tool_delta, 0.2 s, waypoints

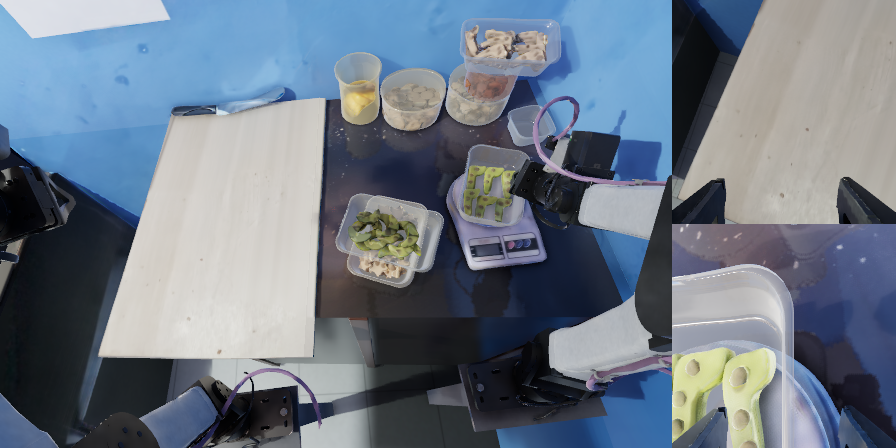R 320 640 400, 1 74 67, 91 27 -31, 44. L -405 345 216, -20 83 53, 94 1 34, 46. Camera 703, -10 89 45, 99 11 0

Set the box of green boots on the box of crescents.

R489500508499500501501 L500500500500500500499
